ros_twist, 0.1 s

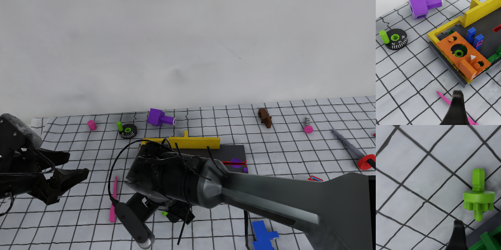R 259 98 93, 28 0 -96, 70 69 21, 55. L 276 274 207, 60 -49 -63, -63 -78 0, 57. Camera 24 39 577, 69 2 -72, -1 -100 -4

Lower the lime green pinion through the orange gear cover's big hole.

right_twist: {linear: {x: 0.021, y: -0.001, z: -0.091}, angular: {x: 0.00, y: 0.00, z: 0.00}}
right_gripper: {position: 0.055}
left_twist: {linear: {x: 0.000, y: 0.000, z: 0.000}, angular: {x: 0.00, y: 0.00, z: 0.00}}
left_gripper: {position: 0.058}
